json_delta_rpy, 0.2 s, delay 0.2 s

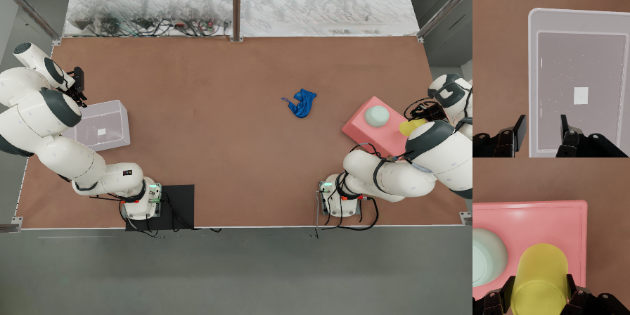R 269 -841 229, -2 4 -100, -70 -72 -1, 63. L 436 802 173, -9 -4 -100, -97 -22 10, 44. Camera -165 30 1238, 27 -1 -96, -1 -100 0

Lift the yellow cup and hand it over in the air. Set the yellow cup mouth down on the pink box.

{"right": {"position": {"x": 0.3, "y": 0.6, "z": 0.0}, "grip": 0.26}, "left": {"position": {"x": -0.2, "y": -0.6, "z": 0.2}, "grip": 0.49}}
